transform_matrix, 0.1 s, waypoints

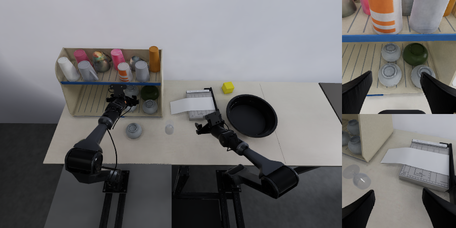R 277 -168 172, 70 35 -62, 42 -91 -5, 80. L 397 259 241, 79 -1 -62, -5 -100 -5, 81. Camera -181 33 1017, 52 -2 -86, -1 -100 2
right matrix: 0.582 0.419 0.697 0.277 0.228 -0.907 0.354 -0.168 0.780 -0.047 -0.624 0.172; gripper: 0.080
left matrix: 0.617 -0.049 0.786 0.397 -0.068 -0.998 -0.009 0.259 0.784 -0.047 -0.619 0.241; gripper: 0.081

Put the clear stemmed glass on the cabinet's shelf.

right matrix: 0.613 0.304 0.729 0.276 0.166 -0.952 0.258 -0.213 0.773 -0.037 -0.634 0.202; gripper: 0.081
left matrix: 0.595 -0.249 0.765 0.369 -0.179 -0.968 -0.176 0.196 0.784 -0.032 -0.620 0.214; gripper: 0.080
